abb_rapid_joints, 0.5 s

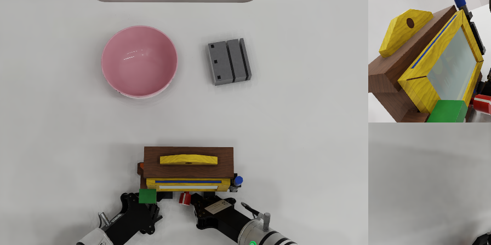R joints 3 106 -150 -75 -147 1 26, 270 -16 27, 49 64 -59, -41 77 49, 0. L joints 11 -125 112 43 -134 -43 179, 280 55 16, 65 -63 -42, -75 -47 -46, 0. Camera 165 5 950, 27 0 -96, 0 -100 0
T_ROB_R: MoveAbsJ [2.6,106.1,-150.3,-74.8,-147.1,0.9,25.6], vmax, fine, tool0;
T_ROB_R: g_MoveTo 0.0;
T_ROB_L: MoveAbsJ [11.4,-125.3,112.3,43.1,-134.4,-43.2,179.0], vmax, fine, tool0;
T_ROB_L: g_MoveTo 0.0;

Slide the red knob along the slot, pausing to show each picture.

T_ROB_R: MoveAbsJ [2.1,106.9,-150.2,-73.9,-147.4,2.1,25.3], vmax, fine, tool0;
